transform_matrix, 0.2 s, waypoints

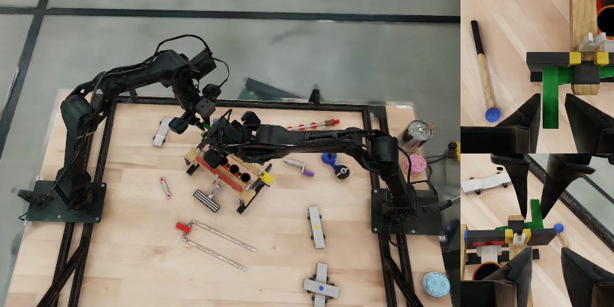R 174 51 163, 61 40 -69, 70 -68 22, 21. L 225 106 115, -27 -36 -89, -80 59 0, 19. Camera -305 29 1070, 42 0 -91, 3 -100 2
right matrix: 0.380 0.697 0.608 0.174 0.617 -0.681 0.395 0.051 0.689 0.225 -0.689 0.163; gripper: 0.021
left matrix: -0.528 -0.804 -0.274 0.225 -0.717 0.595 -0.364 0.106 0.455 0.005 -0.890 0.115; gripper: 0.019

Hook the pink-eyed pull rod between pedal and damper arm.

right matrix: 0.379 0.697 0.608 0.174 0.616 -0.681 0.396 0.051 0.690 0.225 -0.688 0.163; gripper: 0.020
left matrix: -0.530 -0.805 -0.267 0.228 -0.714 0.593 -0.371 0.104 0.457 -0.006 -0.889 0.115; gripper: 0.026
